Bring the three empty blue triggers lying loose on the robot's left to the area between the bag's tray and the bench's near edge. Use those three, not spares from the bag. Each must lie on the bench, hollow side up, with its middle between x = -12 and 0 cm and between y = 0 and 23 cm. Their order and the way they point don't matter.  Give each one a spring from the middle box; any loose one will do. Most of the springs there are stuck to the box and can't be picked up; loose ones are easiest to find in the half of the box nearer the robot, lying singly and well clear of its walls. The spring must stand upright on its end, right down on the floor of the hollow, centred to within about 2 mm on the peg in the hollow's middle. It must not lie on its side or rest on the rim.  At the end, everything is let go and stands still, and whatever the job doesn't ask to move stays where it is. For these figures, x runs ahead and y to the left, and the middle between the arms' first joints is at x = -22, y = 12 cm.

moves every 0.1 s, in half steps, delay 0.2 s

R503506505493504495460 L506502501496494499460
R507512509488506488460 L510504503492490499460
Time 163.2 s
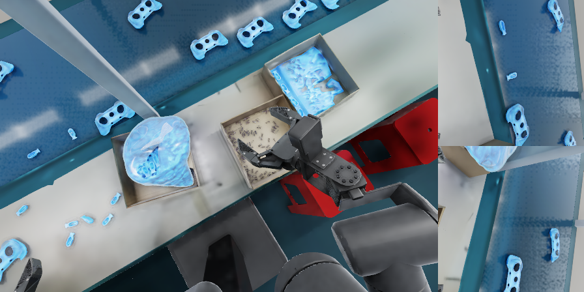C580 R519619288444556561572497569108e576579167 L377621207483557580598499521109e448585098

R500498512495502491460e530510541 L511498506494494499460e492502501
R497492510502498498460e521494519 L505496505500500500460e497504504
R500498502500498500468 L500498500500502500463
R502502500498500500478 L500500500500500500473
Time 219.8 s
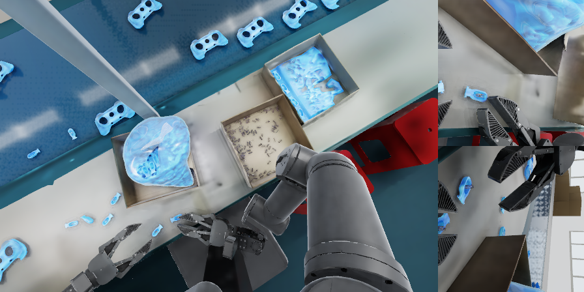C580 R466666216404518519520500598023e554600254 L439660209561557556568500426055e387573106

R586438570491524468500 L394494530491468509500e512490486
R586434576489526468500 L395494539491466509500e516506488
R585434578489528468500 L396490547491464507500
R585442578485534467500 L395488555493466507500
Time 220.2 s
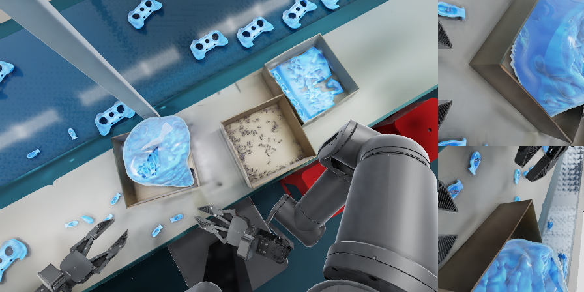C580 R484656226413538530532500595023e573581259 L417660214543564563583499444056e386569104

R584448576482540469500 L398486559493468507500
R580460571480550471500 L398488561491466507500
R577470568480560471500 L399486565491466505500
R562488556477564476500 L403486568493468505500
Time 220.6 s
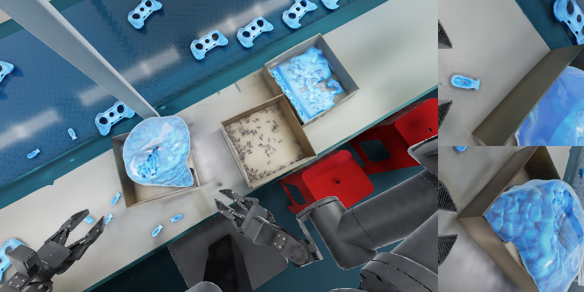C580 R501646240434562543555501584023e593555252 L397659224524571566594499467056e386573107

R553500549475568480500 L401488568491468505500
R548508544472568486500 L402488570491466503500
R544506545471566490500 L402486574491466503500e495572586
R551504552473564494500 L406490575492466501500e499574601
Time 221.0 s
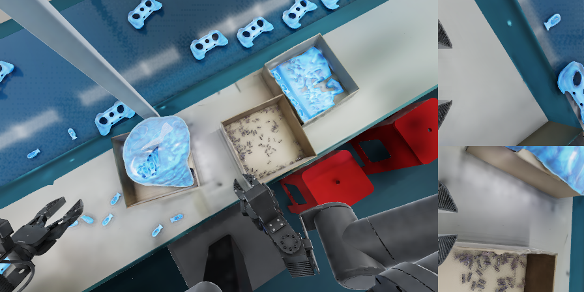C580 R517646251472581552588499548023e597547246 L377658235507577564600499490056e383583117

R555500561474564498500 L409492577492466501500
R561492566476566500500 L409498577490464498500
R556482571477566503500 L413500580490464497500
R547478566477564507500 L419506581490462497500
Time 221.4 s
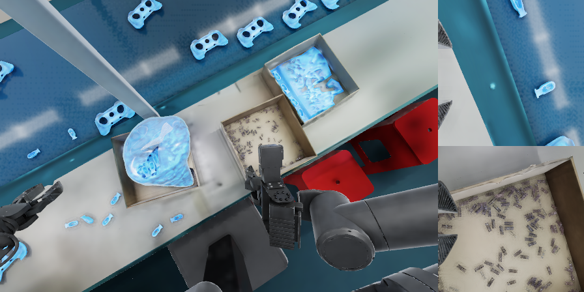C580 R530649259500593537600499502023e598544243 L357659247491582556599500516056e382595137

R543474565480560509500 L423512579490462497500
R534476556486548510500e514500451 L433520579491464495500
R527480549493538509500e510508461 L438522575489464492500e500474634
R523488536493534509500 L452522563491470493500e495464613
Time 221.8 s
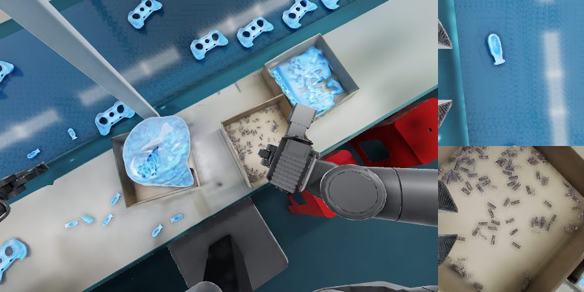C580 R541647268509598516591498458023e602539234 L340662261479587545591501542056e383601164

R525492534491534509500 L457514556495474495500
R529504535491534509500 L472510538494482497500
R533512537492532511500 L486504528496490497500
R537544538493528509500 L492500515
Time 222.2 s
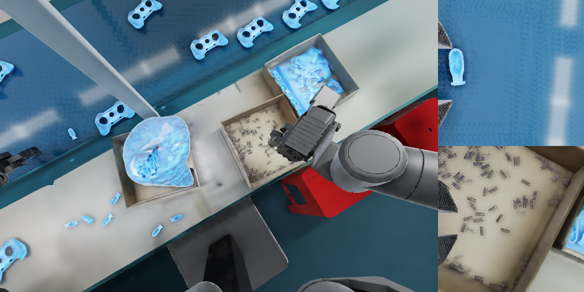C580 R546645274505600505578499437023e603541229 L330667272474590535580500560056e383596184

R542570543495524507500 L499500506
R536586532495510503500 L501498504
R531588523 L501498504e491494495
R519566511e488522539 L501498504e491494495
